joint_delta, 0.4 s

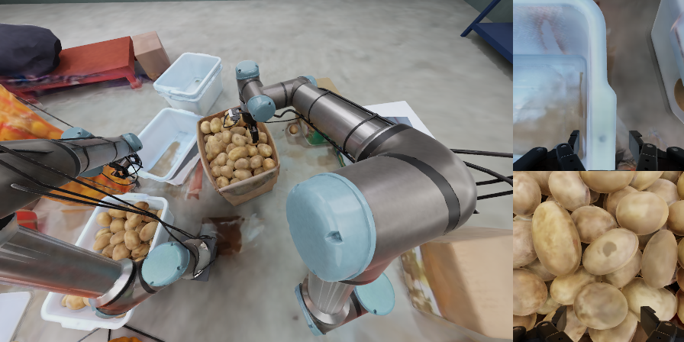R joints 115 -62 79 -107 -90 95, 557 95 357, 0 0 -100, 94 33 0, 88. L joints 125 -66 110 -133 -90 -39, 376 736 216, 0 0 -100, -97 26 0, 63. Camera 74 9 941, 44 7 -89, 9 -99 -4

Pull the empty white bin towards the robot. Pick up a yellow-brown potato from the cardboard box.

R500510524468500497500 L499516506478500500460
